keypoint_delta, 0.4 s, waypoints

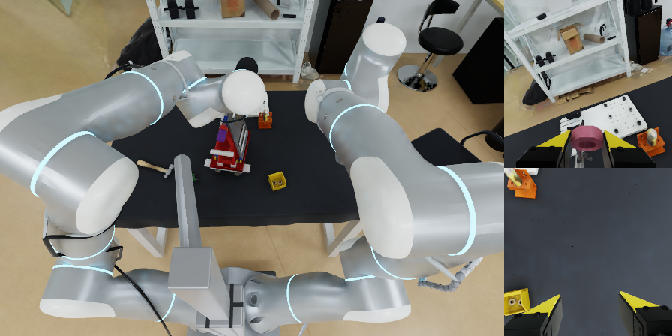R 292 715 632, -3 99 17, 98 0 18, 48. L -34 646 763, -6 61 79, 94 30 -15, 25. Camera 965, 1 84 55, 100 -2 0

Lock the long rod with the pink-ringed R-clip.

R502500502493500497502502498 L496508500476492504524508496
